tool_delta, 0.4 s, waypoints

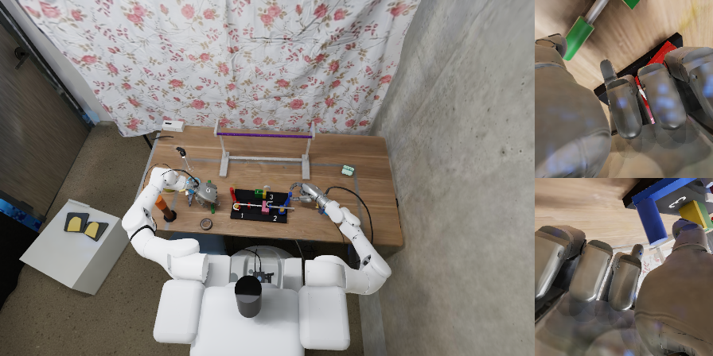R 136 1343 696, -70 71 6, -8 0 -100, 42, tips -65 -135 238, -61 -187 238, -29 -143 139, -8 -144 135, 11 -149 126. L -293 1366 646, -4 98 17, 98 0 21, 42, tips -68 141 222, -67 194 223, -33 154 124, -12 156 120, 8 162 113. Camera 1420, 0 86 51, 100 0 0

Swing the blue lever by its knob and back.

R501499514500500500503t500499500i500500500r500500500 L500500500500500500503t500500500i500500500
